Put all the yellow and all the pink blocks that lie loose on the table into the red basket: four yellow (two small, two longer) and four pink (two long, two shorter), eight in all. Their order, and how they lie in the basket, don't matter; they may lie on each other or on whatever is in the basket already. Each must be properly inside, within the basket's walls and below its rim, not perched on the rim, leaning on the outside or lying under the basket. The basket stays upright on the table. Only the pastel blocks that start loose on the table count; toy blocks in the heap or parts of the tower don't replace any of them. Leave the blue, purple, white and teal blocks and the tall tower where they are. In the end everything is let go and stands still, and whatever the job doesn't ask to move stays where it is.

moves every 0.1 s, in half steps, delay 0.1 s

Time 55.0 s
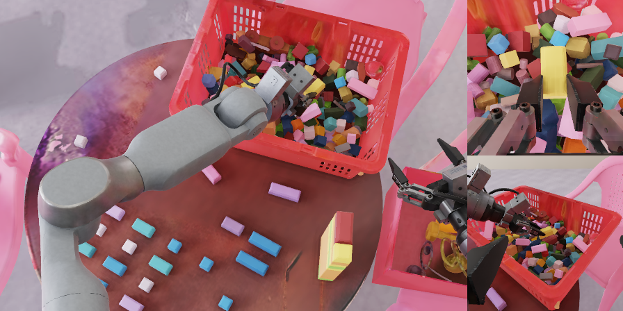C567 R580722351463525590593501538099e610735199 L546779410557565551567501426022e440700314

L499520522
L495518509498498500518
L494518501498498502518
L495516495498500502515
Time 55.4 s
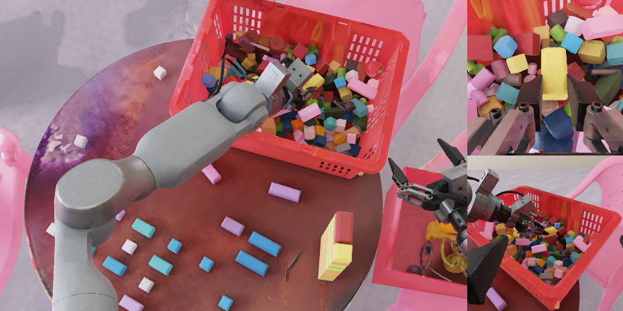C567 R580722351463525590593501538099e610735199 L546782413556565552568500426035e444702314

L502500498500500500505
L504494501
L504494501
L504496499
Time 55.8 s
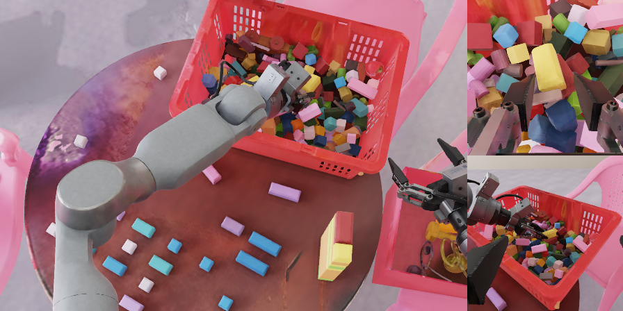C567 R580722351463525590593501538099e610735199 L545782413556565552568500427039e444703313

L504496499
L502498498
hold
hold
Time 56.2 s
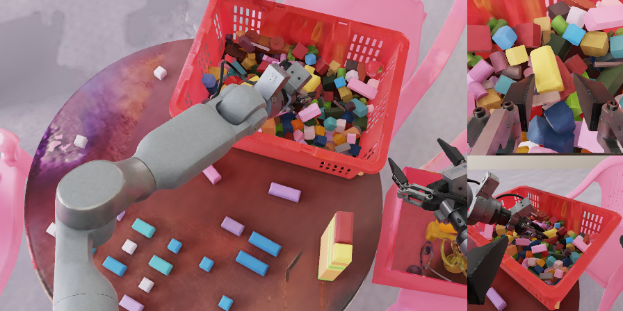C567 R580722351463525590593501538099e610735199 L546782413556565552568500426039e444703313

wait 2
L493486495
L487474490
L471440476500498500500
L459416460500496500500
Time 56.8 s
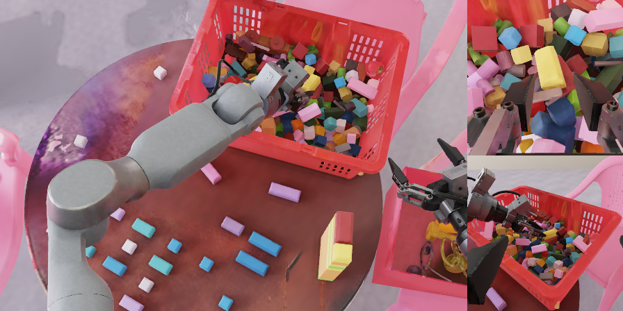C567 R580722351463525590593501538099e610735199 L542777411555565552569500428039e437700312

L449400448500486500500
L449402434498478500500
L450418422496472501500
L446430422496464501500
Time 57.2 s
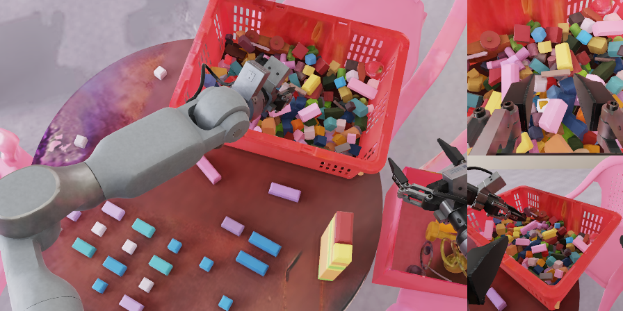C567 R580722351463525590593501538099e610735199 L527758402543567561581500442039e422696308

L441452417496458501500
L435470414493456503500e468500481
L428492413492452503500e478506485
L419500416492448501500
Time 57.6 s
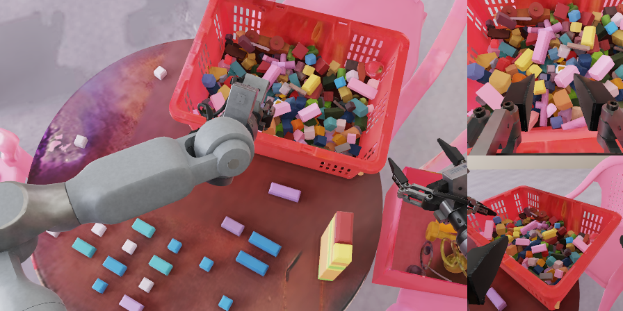C567 R580722351463525590593501538099e610735199 L511751387518570569597501474039e414697304

L413518413490444499506
L413522417488444500506
L421538430488446498505
L427548445490446497500e513366536
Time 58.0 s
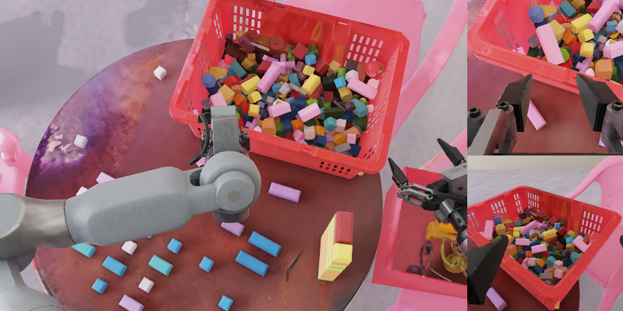C567 R580722351463525590593501538099e610735199 L493757370491576564599498516044e415696304

L440572469492446501500e546378549
L457588490494446501500
L479610503492450499500
L492616511492456499500e575544527
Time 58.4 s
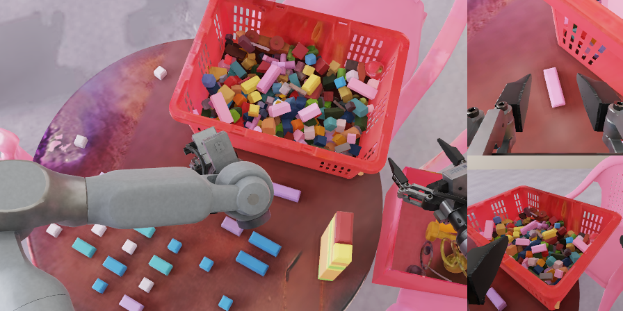C567 R580722351463525590593501538099e610735199 L485774365470581551586499551045e423685311

L502602514494470499500e564542519
L503584519498484500500
L502554516500492500500
L501536508
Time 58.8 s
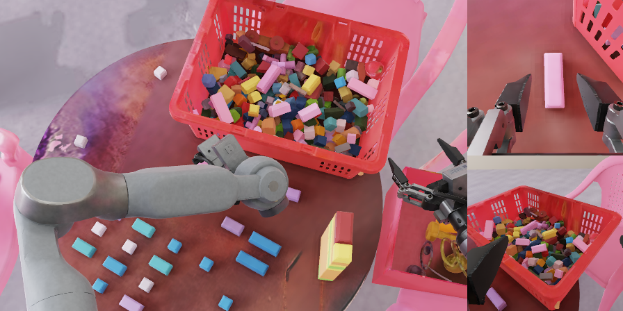C567 R580722351463525590593501538099e610735199 L486791367464582544578500563045e433692314

L501516506
L500508502e508494503
Le506490503
L499498504
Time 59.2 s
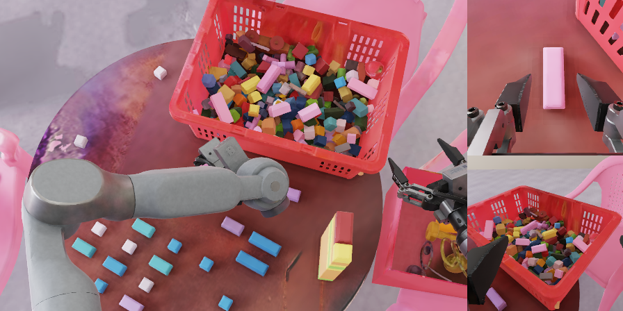C567 R580722351463525590593501538099e610735199 L486793367464582544577500563045e435693314

hold
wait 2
L497516504
L495532507
L491542505
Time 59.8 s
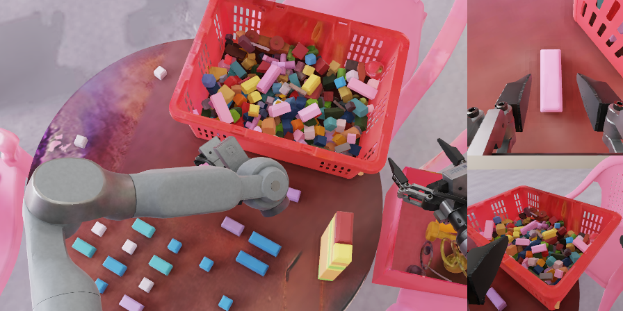C567 R580722351463525590593501538099e610735199 L486795368464582545578499563045e436694314

L491540505
L495528503500500500492
L496518501500500500492
L500508500500500500460
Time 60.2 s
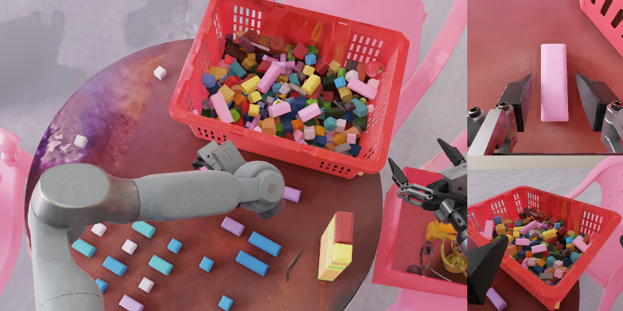C567 R580722351463525590593501538099e610735199 L485801369464582545577499563039e436698313

L498506500500500502461
L500504500500500500473
L498502498500500500478
L498502498500500500478e504494503
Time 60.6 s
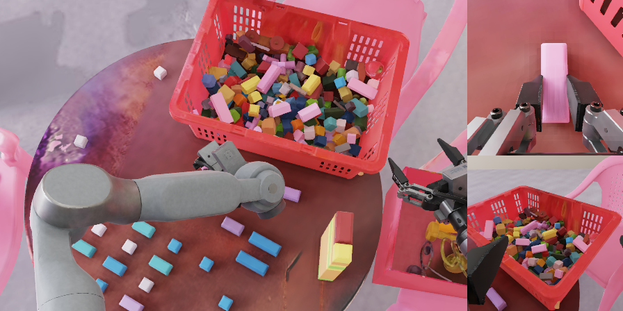C567 R580722351463525590593501538099e610735199 L485802370464582545578499563022e437698313

L498502498500500500478
hold
hold
hold
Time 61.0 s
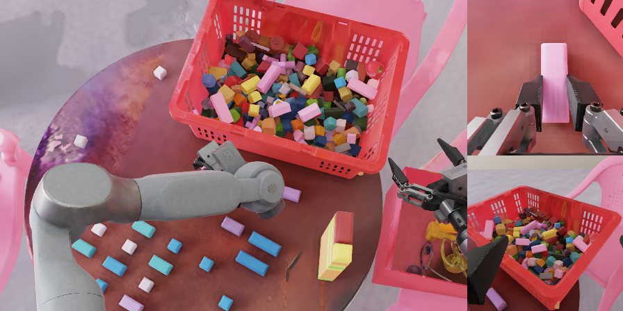C567 R580722351463525590593501538099e610735199 L485802370464582545577499563022e436696313

hold
L495488495
L491472493
L482432485
L477400481502502500490
L478376481504512501490
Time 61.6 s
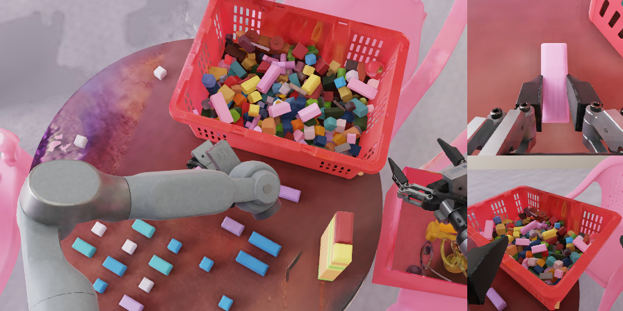C567 R580722351463525590593501538099e610735199 L480791367463581545577500563022e430689312

L485368480504522501490
L496366487504530501490
L505368493504536501490
L527384512504538501490e471402476
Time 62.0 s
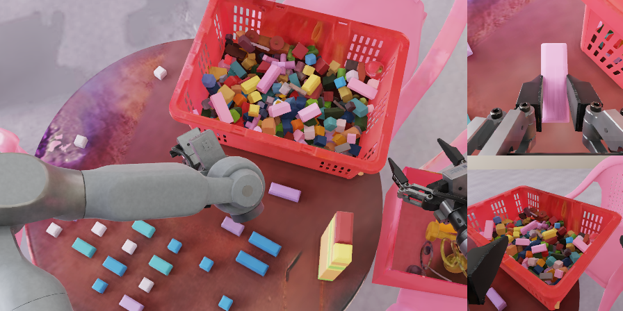C567 R580722351463525590593501538099e610735199 L477765364471580552588501548022e420672309

L543400526506536501490e492408483
L565428552506536501490
L580456564502536500490
L592482580500538498490
